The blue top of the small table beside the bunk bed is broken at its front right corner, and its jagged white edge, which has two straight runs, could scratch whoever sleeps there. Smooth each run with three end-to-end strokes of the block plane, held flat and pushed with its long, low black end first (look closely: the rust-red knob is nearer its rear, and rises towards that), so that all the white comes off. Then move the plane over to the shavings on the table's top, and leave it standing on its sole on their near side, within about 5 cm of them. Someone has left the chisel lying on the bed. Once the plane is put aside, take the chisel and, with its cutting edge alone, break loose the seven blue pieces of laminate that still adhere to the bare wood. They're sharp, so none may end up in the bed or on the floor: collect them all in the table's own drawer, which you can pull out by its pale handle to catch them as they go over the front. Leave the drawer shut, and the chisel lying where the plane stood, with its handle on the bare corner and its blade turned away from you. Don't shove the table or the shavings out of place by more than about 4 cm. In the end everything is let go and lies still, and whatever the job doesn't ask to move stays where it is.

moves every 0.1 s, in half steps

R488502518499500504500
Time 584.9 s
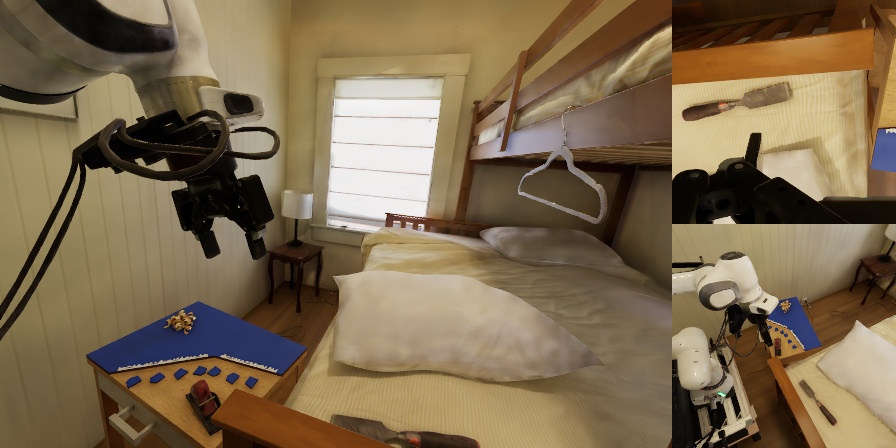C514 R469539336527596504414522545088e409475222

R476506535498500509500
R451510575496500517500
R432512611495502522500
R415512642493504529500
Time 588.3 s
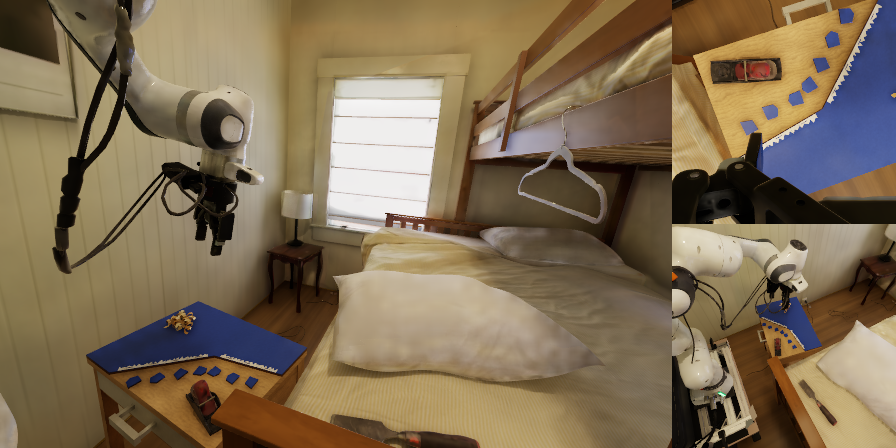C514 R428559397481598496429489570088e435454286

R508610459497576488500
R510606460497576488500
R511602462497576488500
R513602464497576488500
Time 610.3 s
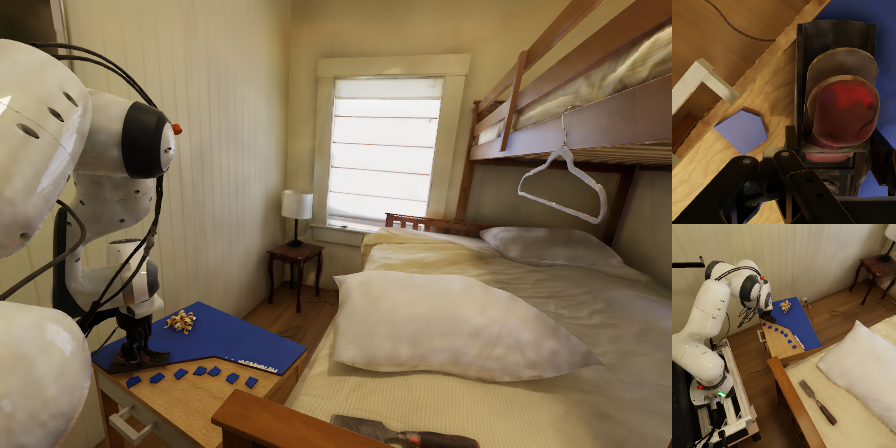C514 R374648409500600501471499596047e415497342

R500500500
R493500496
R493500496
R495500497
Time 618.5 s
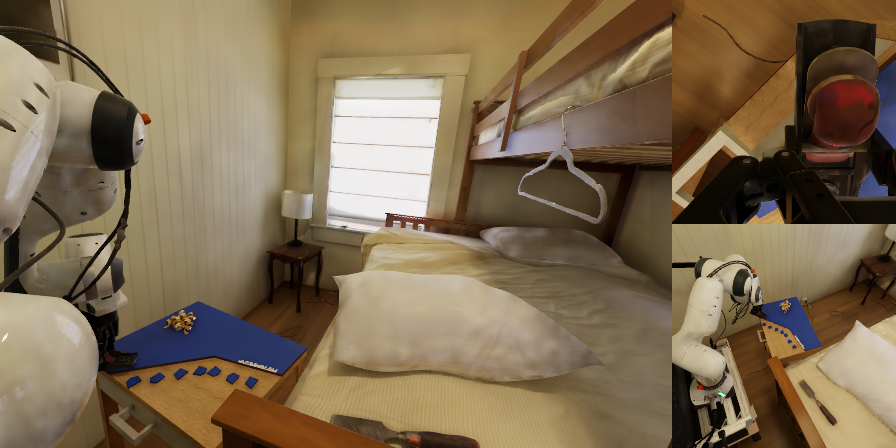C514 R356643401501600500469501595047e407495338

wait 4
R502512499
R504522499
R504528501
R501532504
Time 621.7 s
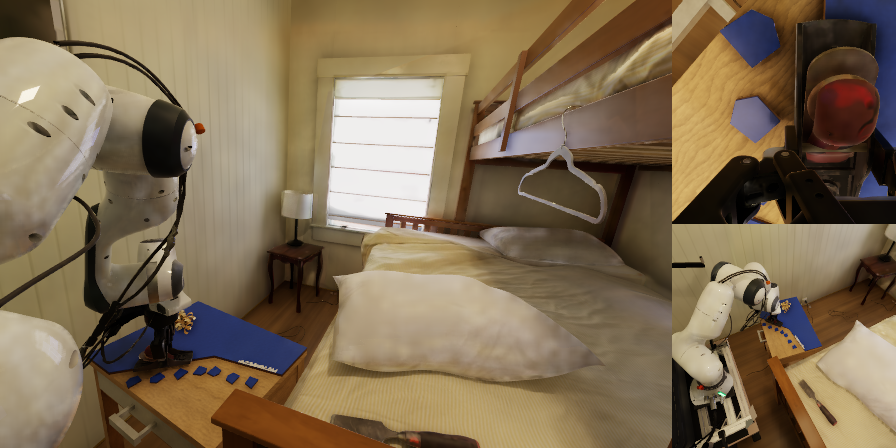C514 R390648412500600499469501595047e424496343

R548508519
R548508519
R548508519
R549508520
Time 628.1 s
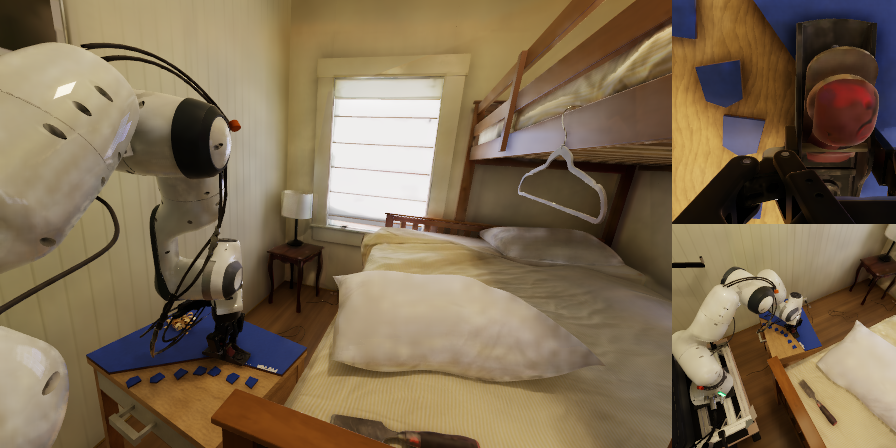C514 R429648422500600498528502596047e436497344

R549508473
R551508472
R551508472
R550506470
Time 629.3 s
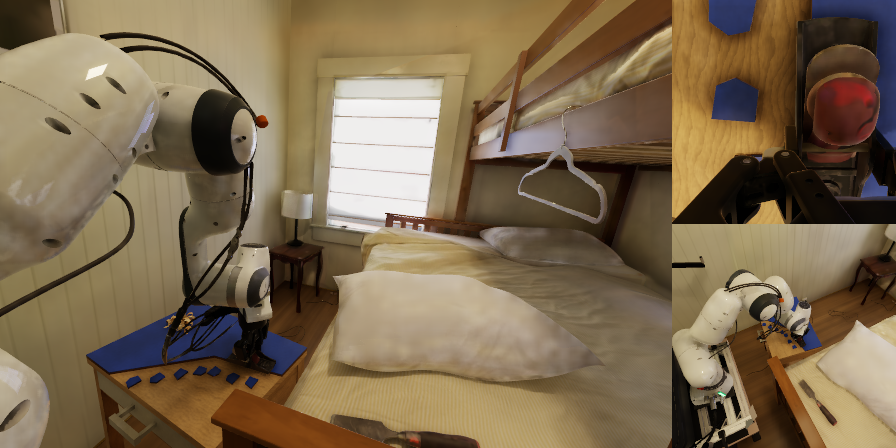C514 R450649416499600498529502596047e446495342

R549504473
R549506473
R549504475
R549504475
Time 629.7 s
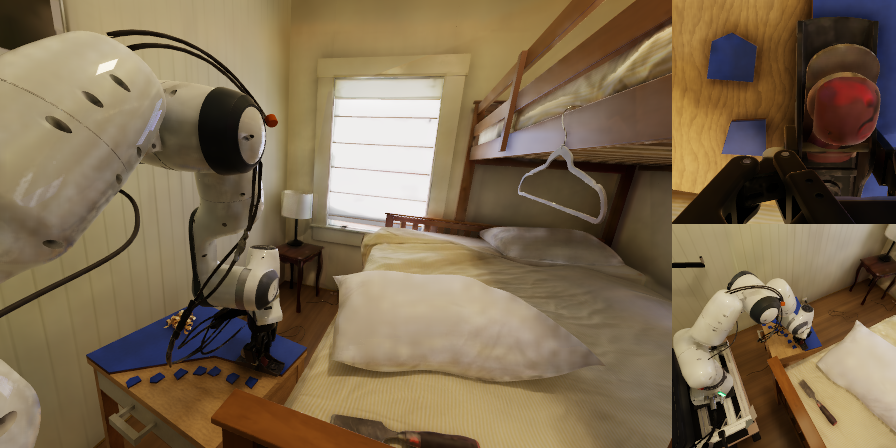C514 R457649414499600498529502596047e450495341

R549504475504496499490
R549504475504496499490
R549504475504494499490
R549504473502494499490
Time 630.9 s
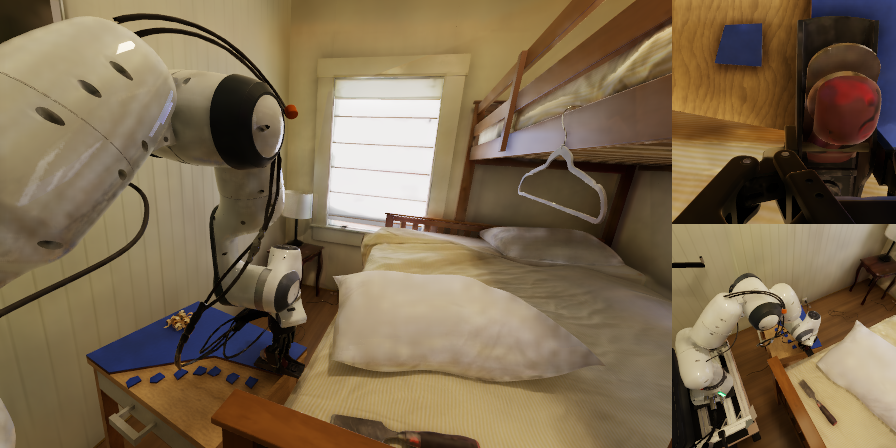C514 R470645411499600500527501596047e455492338

R361468523
R334482528
R324492531
R329496534
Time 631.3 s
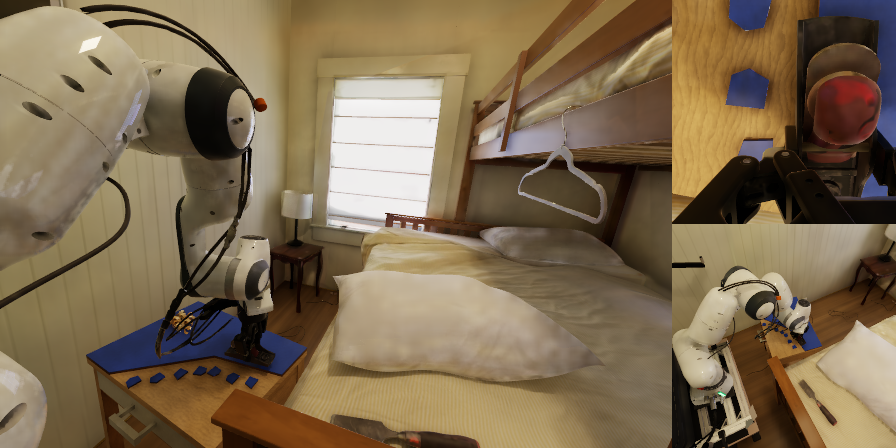C514 R445642415498600499525501597047e445490339

R339498540
R359500545501504496490
R374506547501506496490
R417526538501506498490
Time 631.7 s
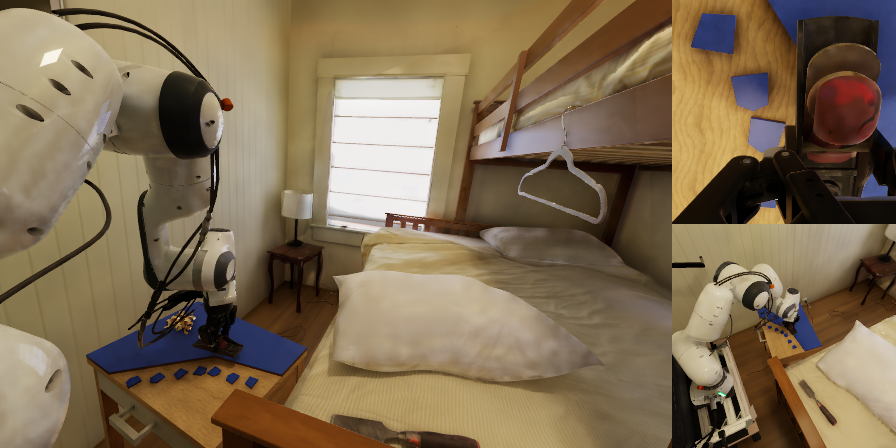C514 R422640420499600499525501597047e434491341

R456542528
R489542519
R506534517
R508522516
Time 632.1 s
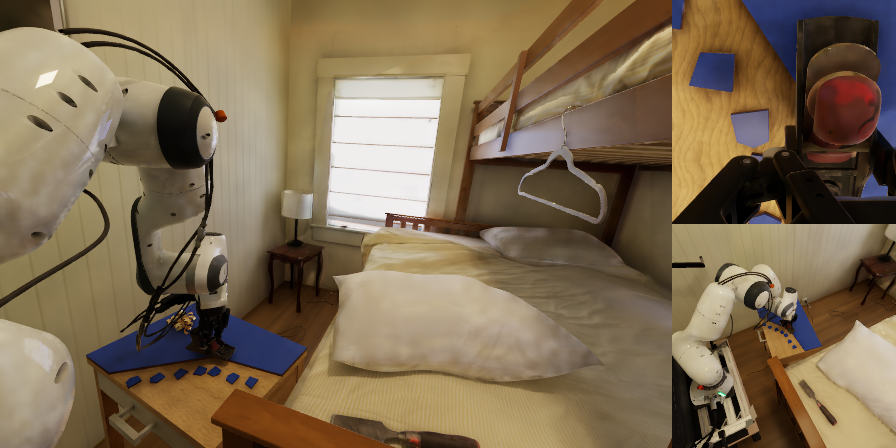C514 R418644421499600498525502597047e431494343

R505512517
R502508516
R500508515
R501508510
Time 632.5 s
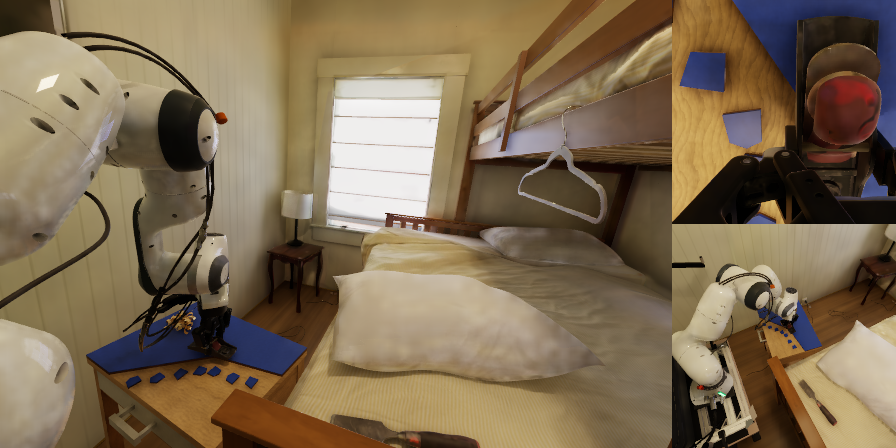C514 R419645422499600499526501596047e431495343

R500508508
R499506504
R497504503
R499500502
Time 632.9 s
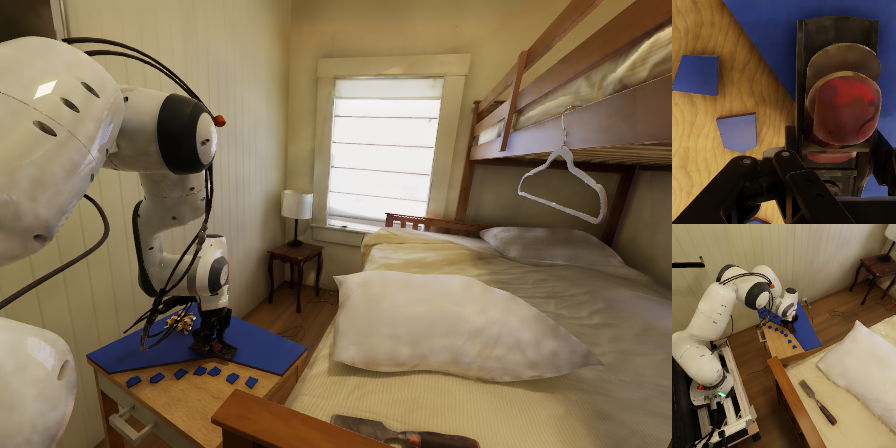C514 R418646423500600500527501596047e431496344

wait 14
R499506498
R499514498
R499522498
R499528498
R511526495
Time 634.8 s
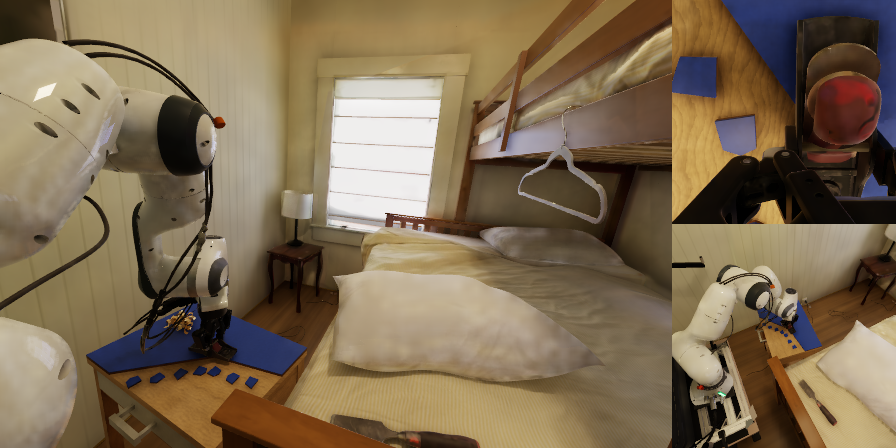C514 R419647422500600500527500596047e431497344

R523522494
R537516492
R547512490
R550510485
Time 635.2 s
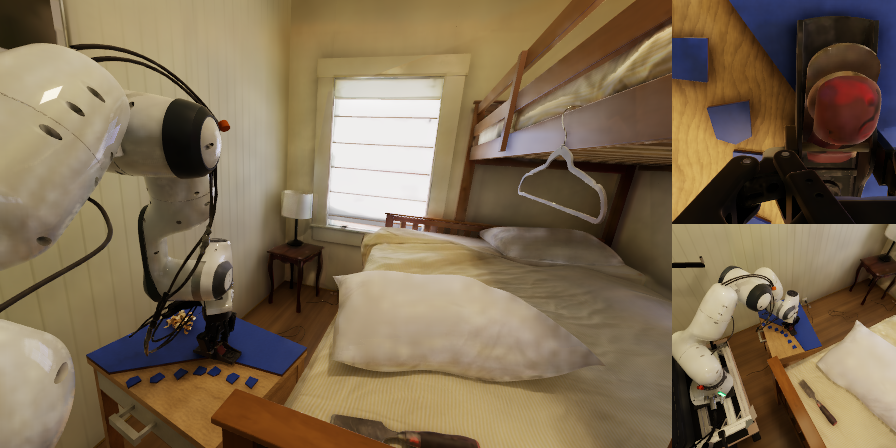C514 R423649422500600500529500596047e432498344

R551508483
R548506479
R547506475
R548506471
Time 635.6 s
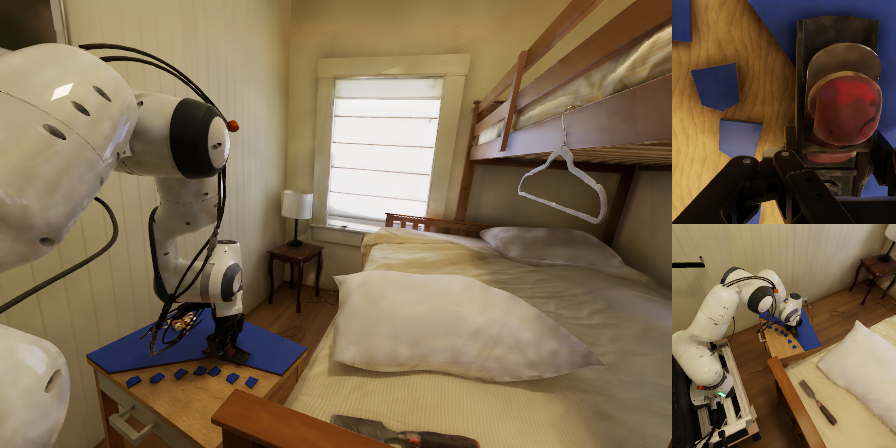C514 R430649422500600501529500596047e436497344

R552504468498494499490
R552504468498494499490
R554504468498494499490
R554504468
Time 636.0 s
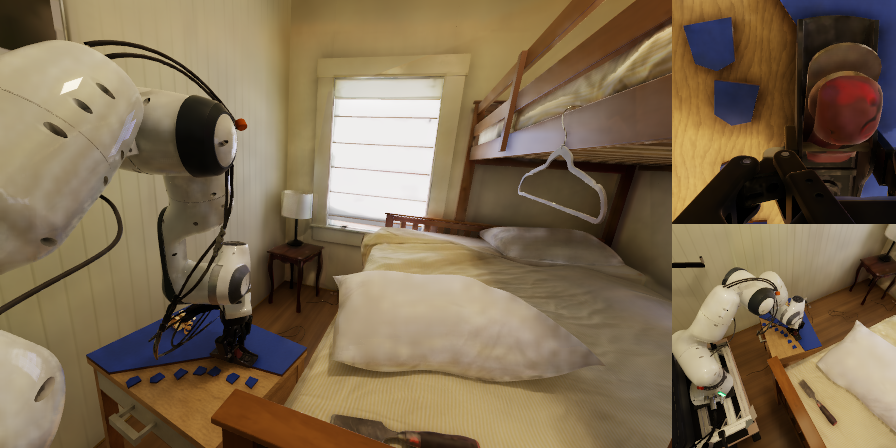C514 R436649420500600500529500596047e439496344

R554504468
R554504468
R551504466
R552504468
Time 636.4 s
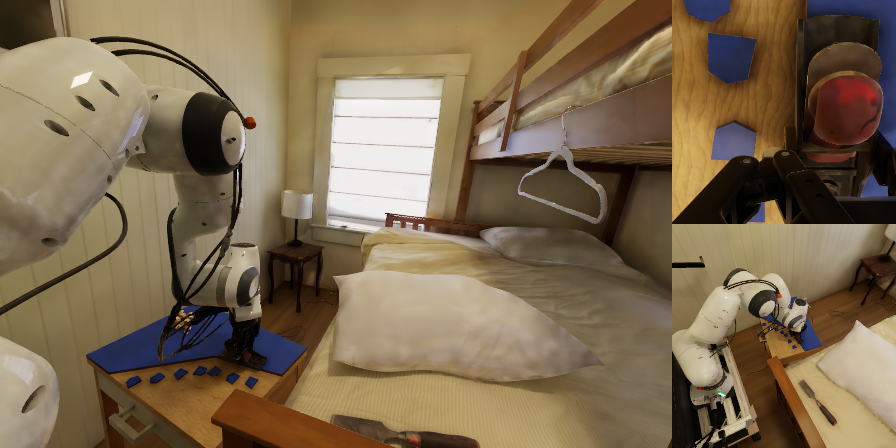C514 R443649418500600500529500596047e442496343

R551504466
R552504468
R552504468
R552504468
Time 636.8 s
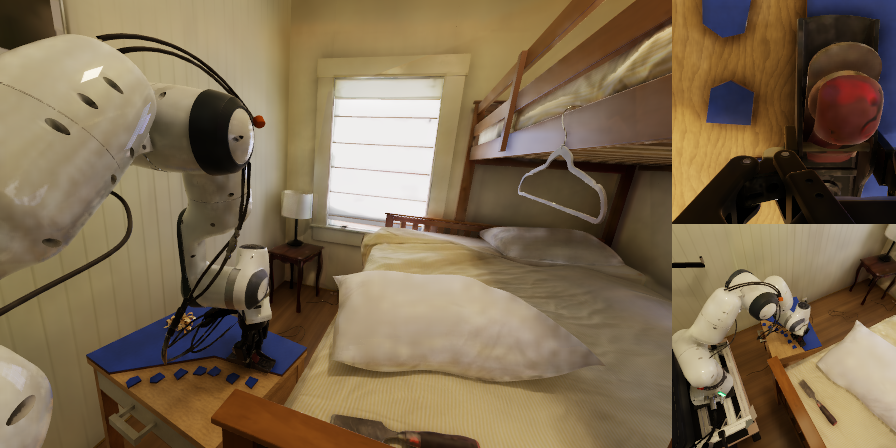C514 R450649416500600500529500596047e445495342

R552504468
R550504469498494501490
R550504469498494501490
R550504469498494501490
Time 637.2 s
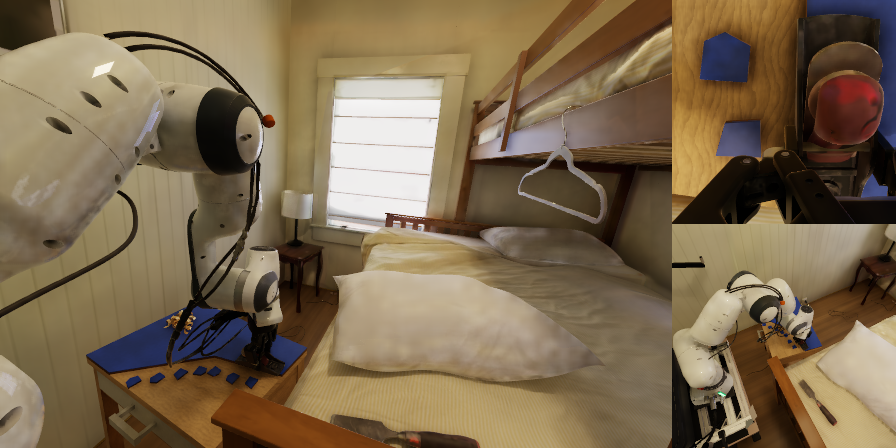C514 R457649414500600500529500596047e449495342

R548502469498494501490
R545502468498494501490
R545502468498494501490
R543502468500494500490
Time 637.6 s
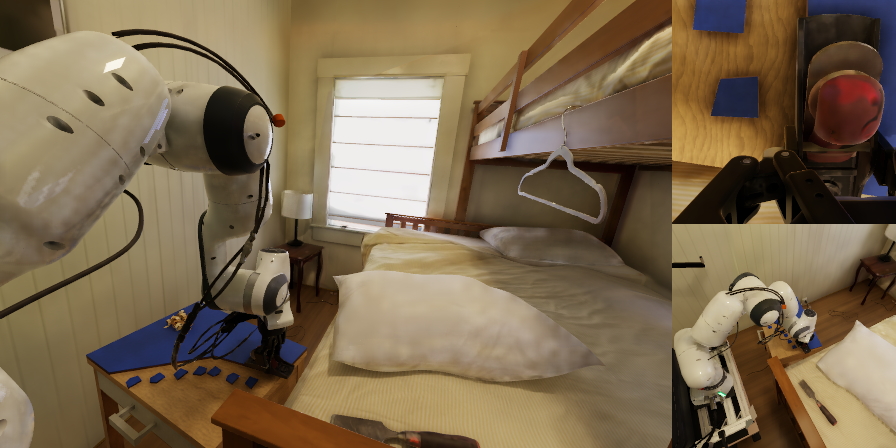C514 R465649412500600500529500596047e453495341

R544502470500494500490
R542502471498494501490
R542502471498494501490
R528484474498494501490
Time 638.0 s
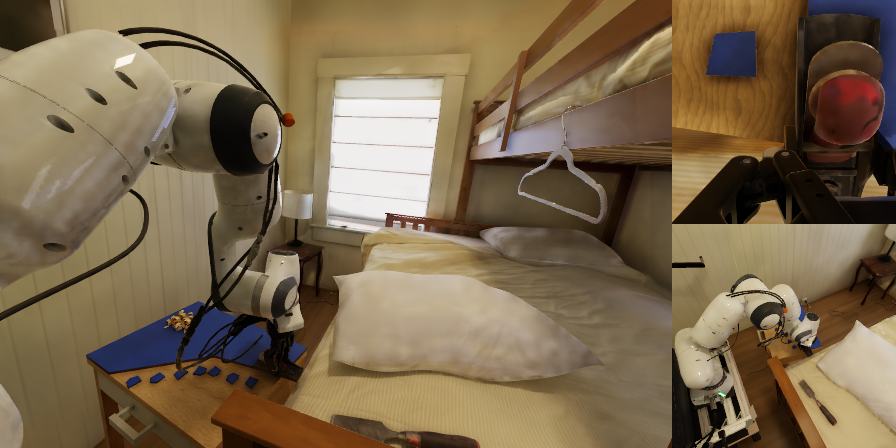C514 R471649410500600500530500595047e456494340

R515468478498492501490
R477456490498492501490
R444446498498492501490e464456482
R395456509496494501490e442464492
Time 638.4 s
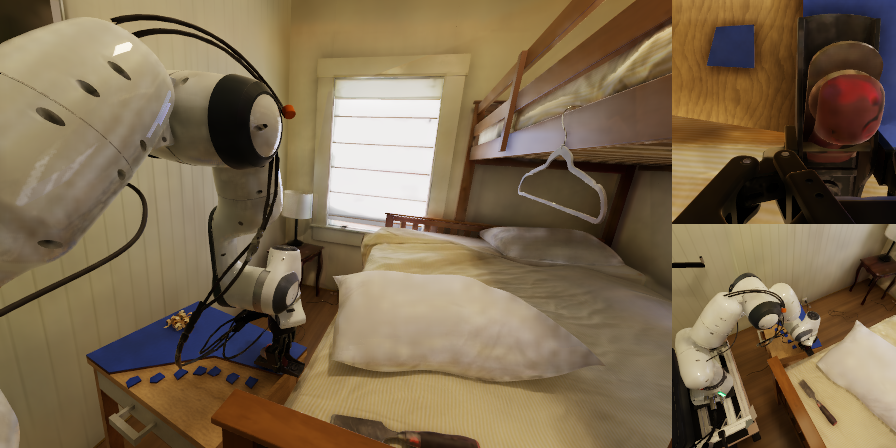C514 R470645412500600502528498596047e455492338

R358470516496496499490
R334484522
R328494524
R335498524493500498490
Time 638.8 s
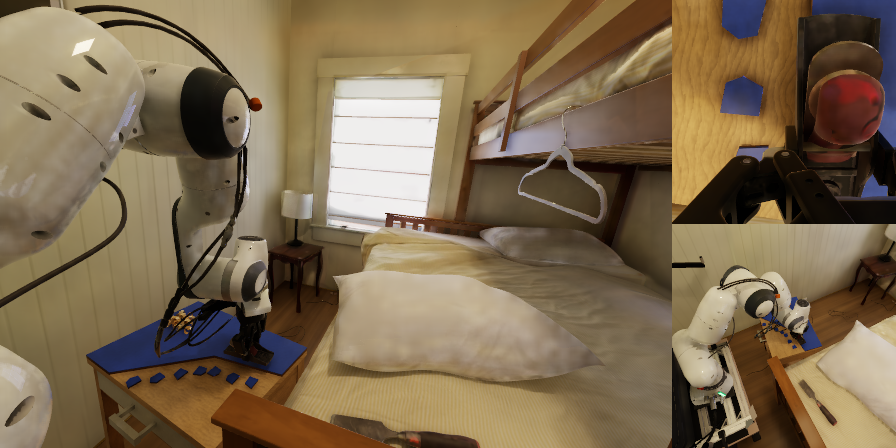C514 R448643416499600502526498597047e445490339

R345500532495502497490
R365502537
R380508539
R423528530
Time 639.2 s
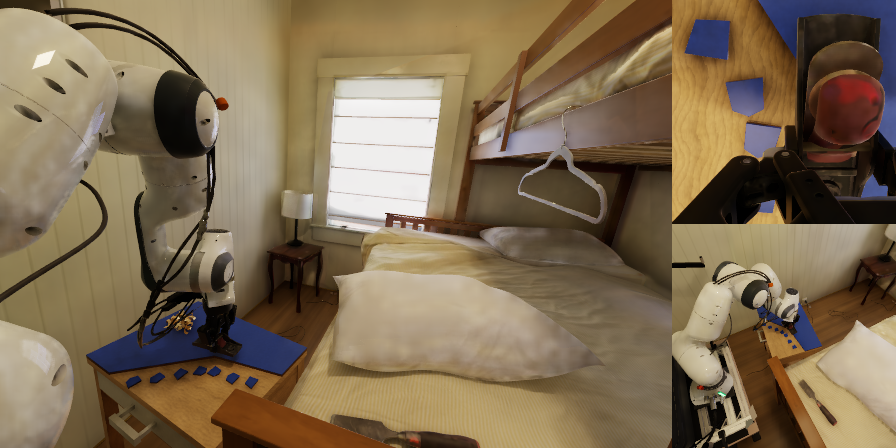C514 R422641420499600502526499597047e433491341

R460544521
R493544512495502497490
R508536508
R511524510
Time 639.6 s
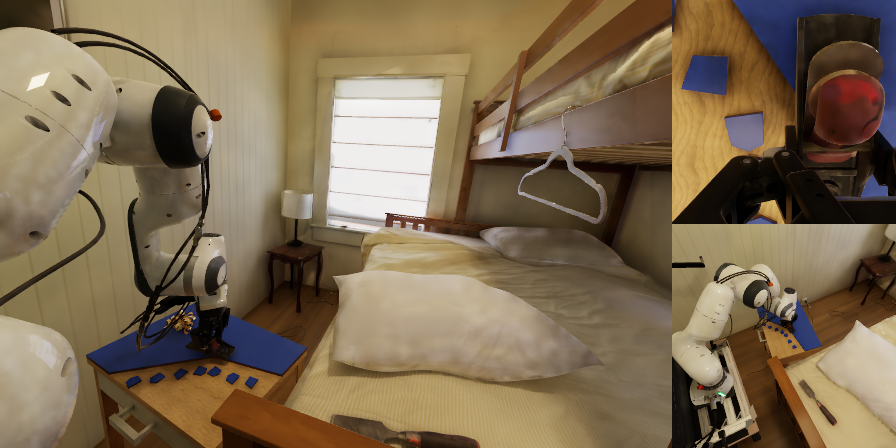C514 R418645422499600501526499597047e430494343

R506514509
R502510508
R501508504
R501506502
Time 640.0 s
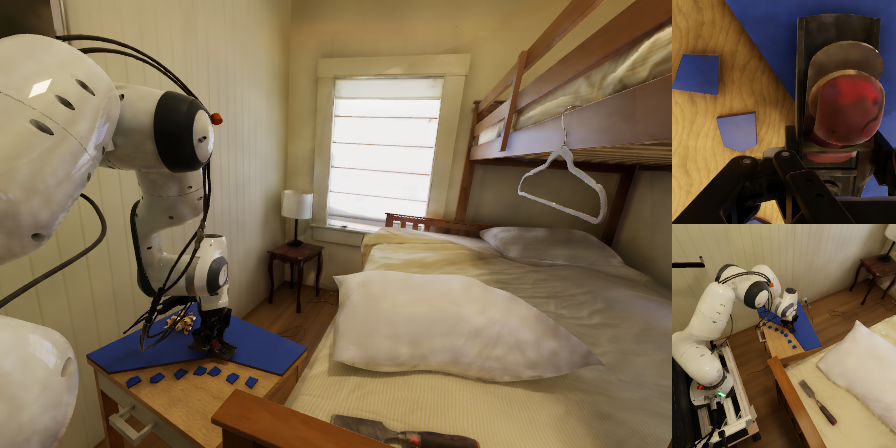C514 R419646423500600500526500597047e430496343

R500506500
hold
hold
hold
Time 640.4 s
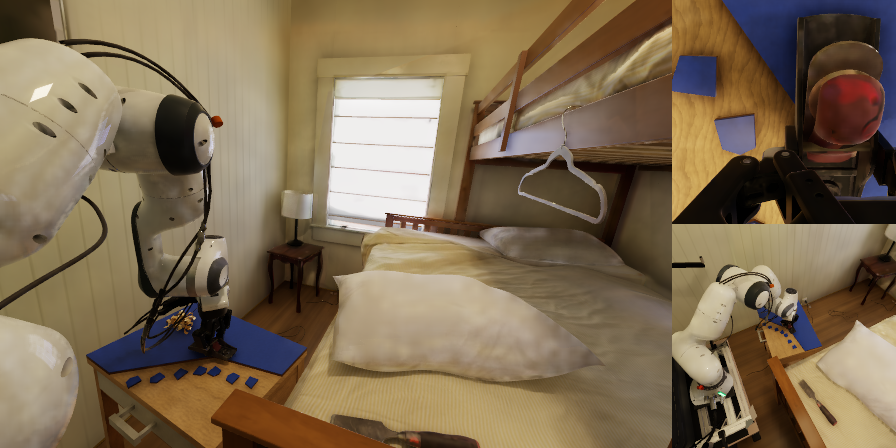C514 R419647423500600499527501596047e430497344

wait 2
R500504500
R500512500
R500518500
R500522500
R512518499
R524512498
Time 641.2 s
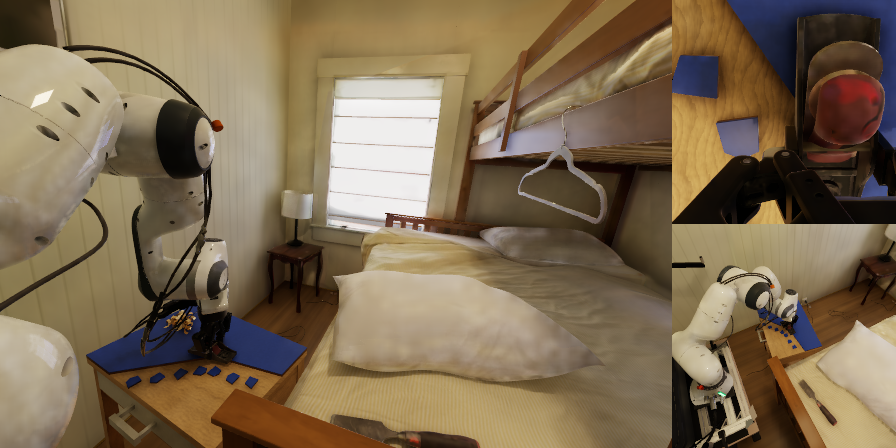C514 R419649422500600498527502596047e430498345

R538506496
R544504495
R549504489
R552504485
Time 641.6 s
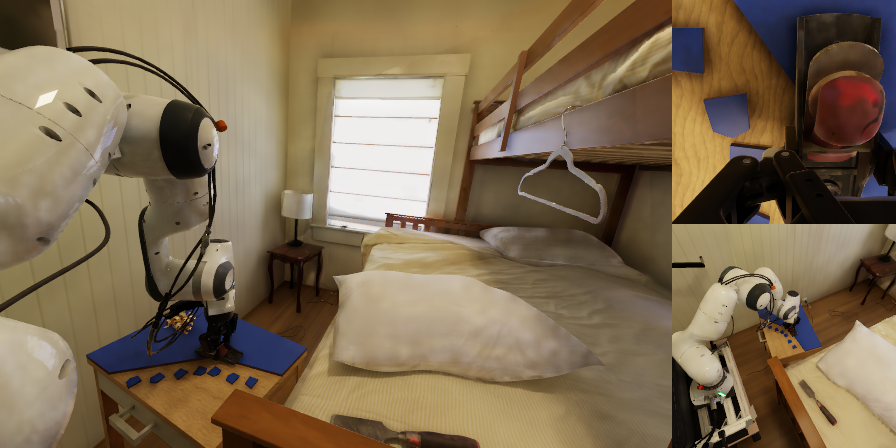C514 R424649422501600498529501596047e431498345

R553504480502496501490
R554502476502494501490
R552502470502494501490
R554502468502494501490
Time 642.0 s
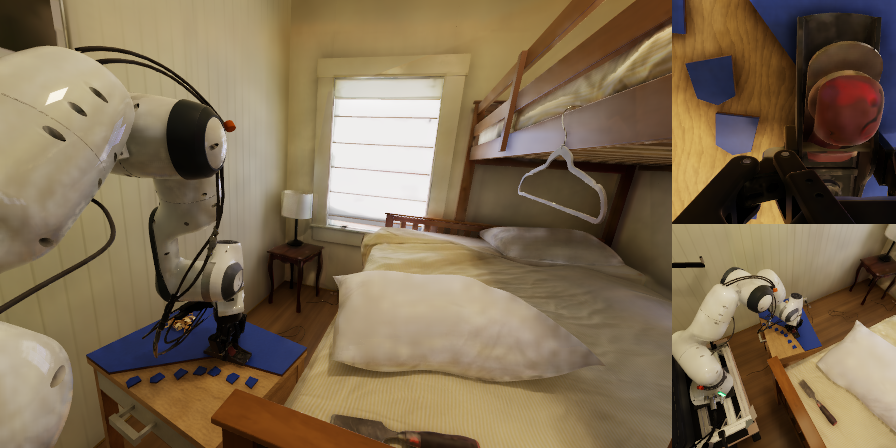C514 R431649422501600499529501596047e434498345

R555502465502494501490
R555502463502492501490
R556502463501492502490
R554502461501492502490
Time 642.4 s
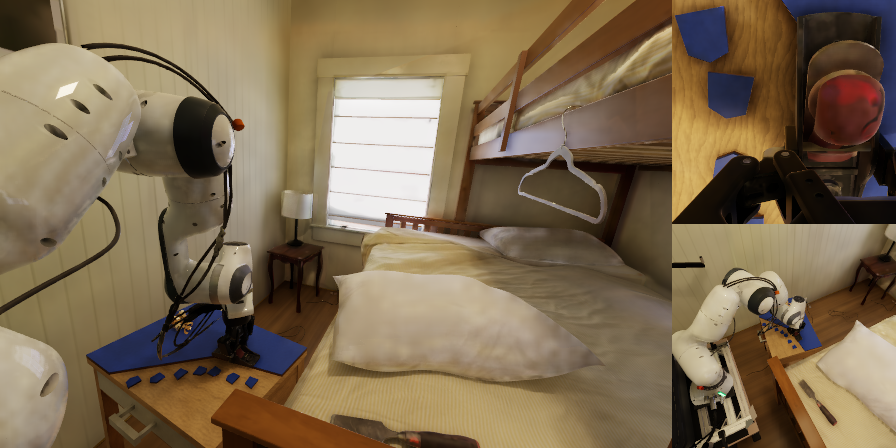C514 R437649421501600499529501596047e437497344

R554502461501494502490
R552500462502494501490
R552500462502494501490
R552500462502492501490
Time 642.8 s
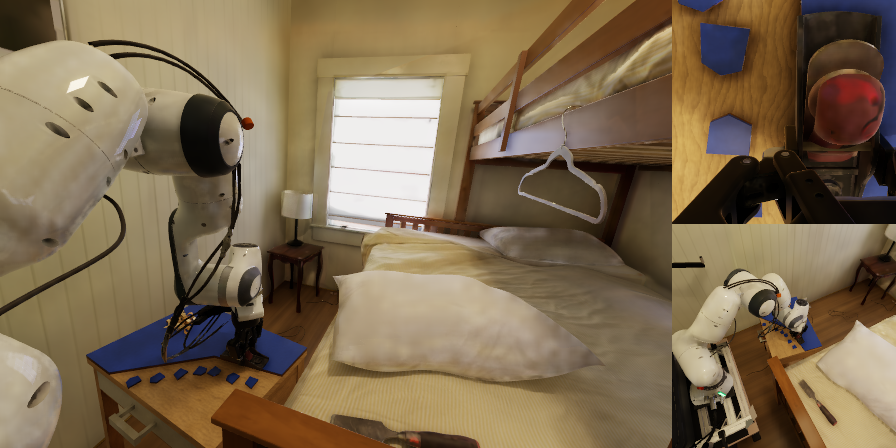C514 R445650418501600499530501595047e441497344

R552500462502492501490
R552500462501492502490
R551500464501492502490
R551500464502492501490
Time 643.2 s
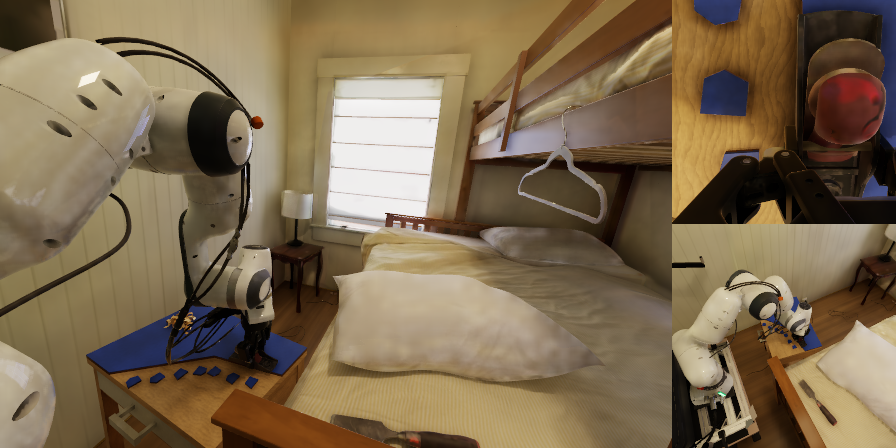C514 R452650416501600499530501596047e445496343

R548500463502492501490
R548500463502492501490
R548500463502492501490
R548498463501492502490
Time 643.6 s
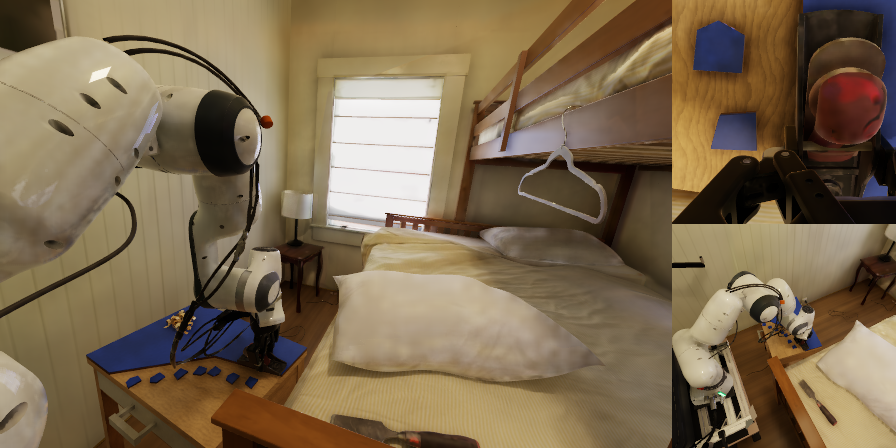C514 R459650415501600499529501596047e448496342

R548498463501494502490
R547498465502494501490
R547498465502492501490
R545498466502492501490
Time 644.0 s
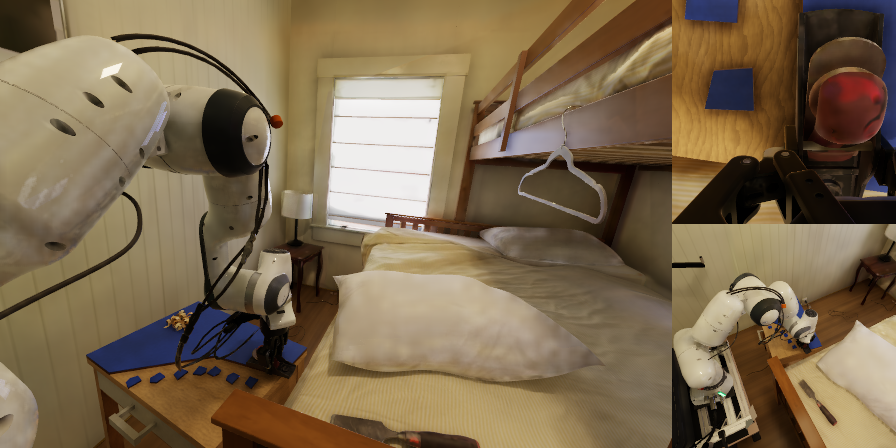C514 R466650413501600499530501595047e452495341

R543498466502492501490
R543498466502492501490
R529484470502492501490
R516468473502492501490
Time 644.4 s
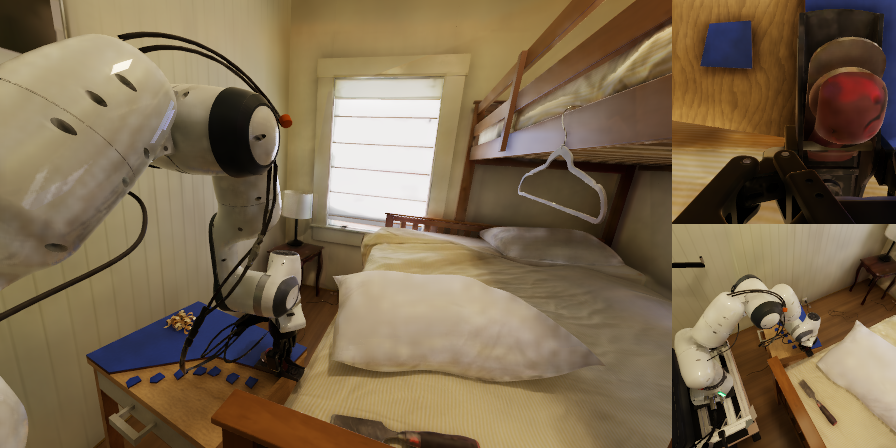C514 R472650411501600499530501595047e455495340

R503454479502492501490
R495442481502492501490
R493448481501492502490
R493458479501492502490
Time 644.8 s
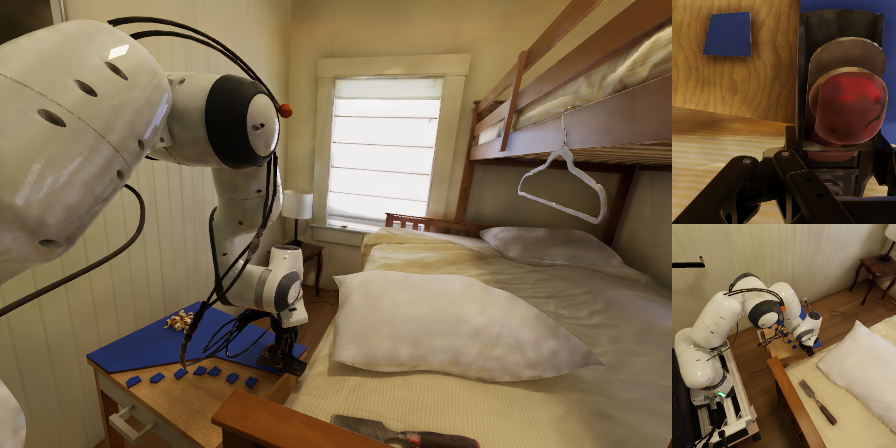C514 R473645411501600500530500596047e455492339

R492472477499492502490
R492480477499492502490
R492486477499492502490
R493486479501492502490
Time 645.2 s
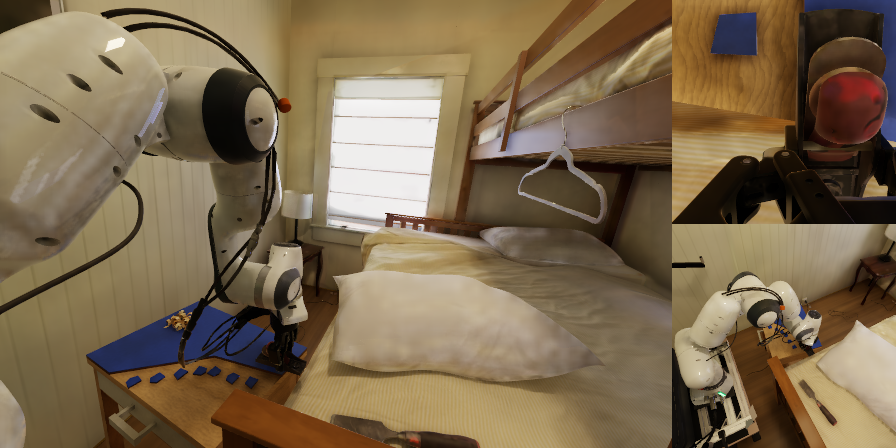C514 R473644410501600499528501596047e455491338

R495486481501494502490
R499486488
R501490496
R500496500
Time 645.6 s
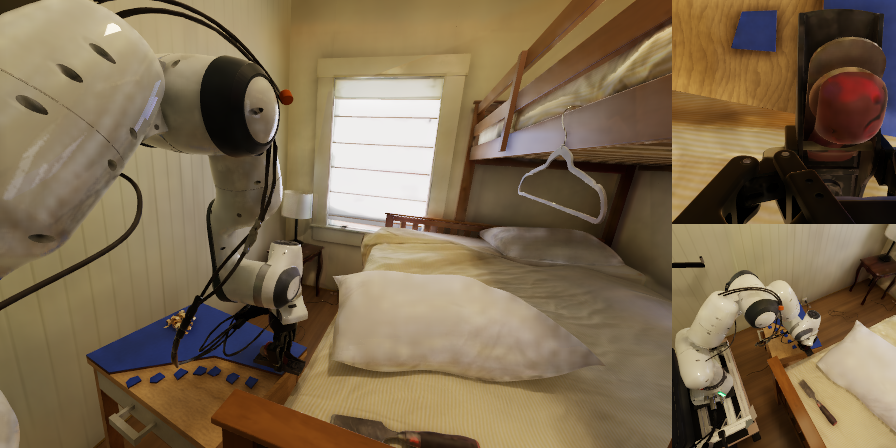C514 R472642408500600499526501596047e455488336

R499500504
R499504504
R500506506
R502506506
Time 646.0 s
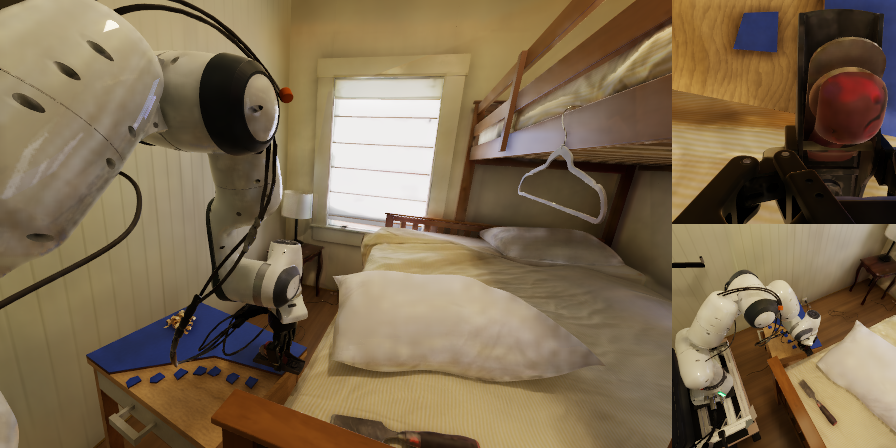C514 R472642407500600499526501597047e456488336

R501506504
R501506504
R501506504
R501506502
R501506502
R501506502
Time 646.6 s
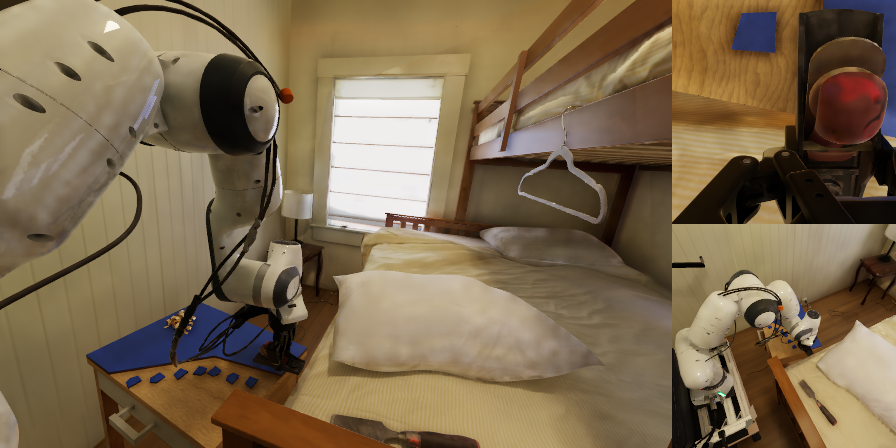C514 R472642408500600500526500597047e456488336

R501504502
R501502504
R503500503
R503500503
R503500503
R479498507
R457496511
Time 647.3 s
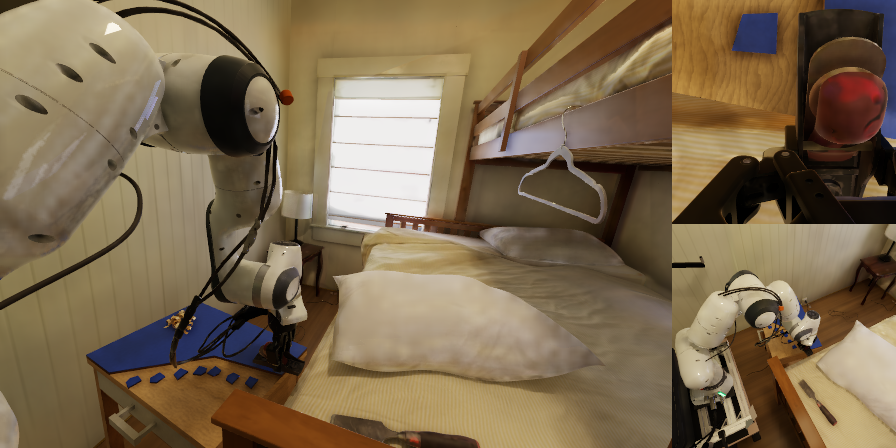C514 R471642408500600500526500597047e455488336

R412492519
R376486524
R352482526
R342478526
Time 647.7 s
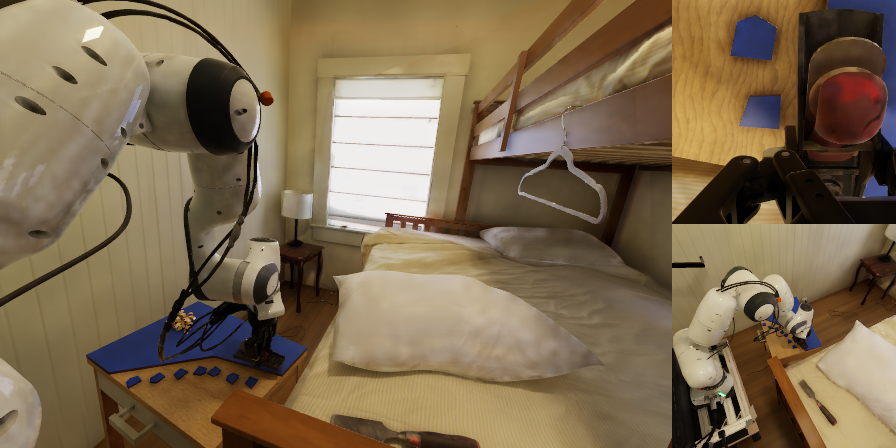C514 R457642411500600500525500597047e449488338

R343474524
R349472523
R355470521
R357472521498506499490
